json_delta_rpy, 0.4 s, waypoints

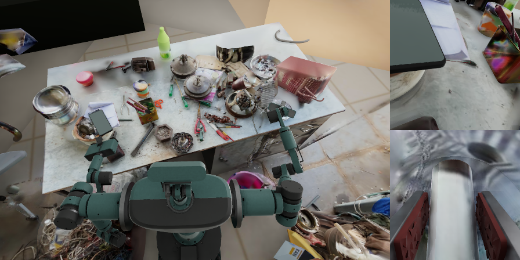R 633 -606 35, 57 -27 -78, -44 -90 -1, 29. L 407 422 152, 93 2 -36, 13 -95 29, 86. Camera -138 -47 1189, 48 -1 -88, -2 -100 0

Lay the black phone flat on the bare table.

{"right": {"position": {"x": 0.1, "y": -0.6, "z": 0.3}, "rotation": {"roll": 0.1, "pitch": -0.2, "yaw": -0.5}, "grip": 0.51}, "left": {"position": {"x": 0.2, "y": 0.0, "z": 0.2}}}
